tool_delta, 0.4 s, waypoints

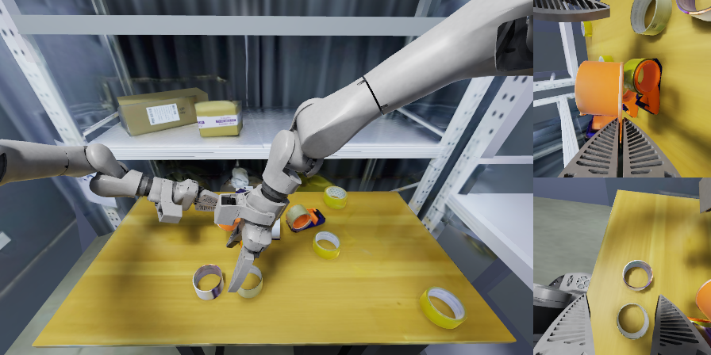R -87 494 316, -41 91 -9, -18 1 98, 113. L -132 498 537, 83 51 24, -53 85 2, 4. Base. Camera 649, 0 58 82, 100 0 0

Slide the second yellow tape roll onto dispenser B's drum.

R480484456503501492501 L500500500500500500496 B500500500
